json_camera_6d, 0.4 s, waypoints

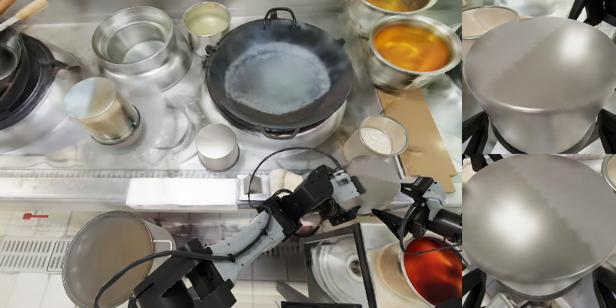R 404 117 560, -52 -30 80, 74 -63 25, 96. L 301 96 578, 89 -14 43, 33 85 -41, 96. Camera 709, -5 -42 -91
{"right": {"position": [0.404, 0.117, 0.560], "rotation": [-0.427, -0.719, -0.548, 0.738, -0.628, 0.249], "gripper": 0.096}, "left": {"position": [0.301, 0.096, 0.578], "rotation": [0.309, -0.511, -0.802, 0.333, 0.848, -0.412], "gripper": 0.096}}

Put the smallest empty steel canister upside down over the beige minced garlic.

{"right": {"position": [0.404, 0.118, 0.560], "rotation": [-0.426, -0.720, -0.548, 0.738, -0.627, 0.249], "gripper": 0.086}, "left": {"position": [0.301, 0.095, 0.578], "rotation": [0.308, -0.511, -0.803, 0.334, 0.848, -0.411], "gripper": 0.086}}
